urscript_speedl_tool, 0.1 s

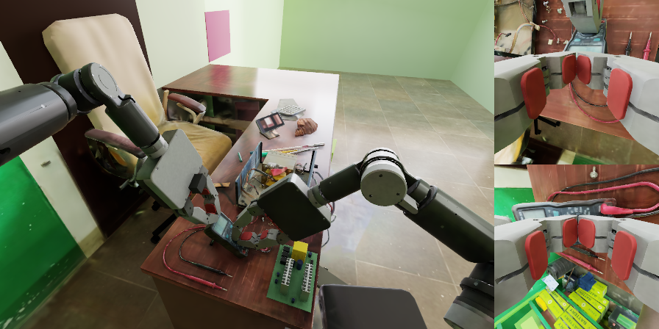R -26 555 425, -66 73 16, 67 67 -32, 8. L -92 494 449, 33 93 18, -24 27 -93, 11. Base. Camera 617, 0 58 82, 100 0 0

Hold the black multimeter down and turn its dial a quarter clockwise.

speedl(in_tool([0.000, 0.000, 0.000, -0.01, -0.01, 0.36]), a=5) # right
rq_move(237) # right
speedl(in_tool([0.000, 0.000, 0.000, 0.00, 0.00, 0.00]), a=5) # left
rq_move(228) # left
set_base([0.000, 0.000, 0.00])
